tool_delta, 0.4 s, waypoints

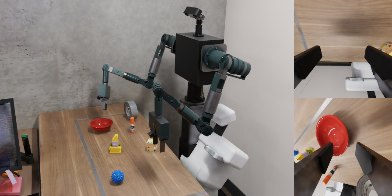R -295 789 1965, -4 91 -40, 9 40 91, 40. L 58 748 1358, 1 100 0, -35 0 94, 80. Camera 914, 0 34 94, 100 0 0

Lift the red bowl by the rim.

R499511575500500500500 L502502499500500500500
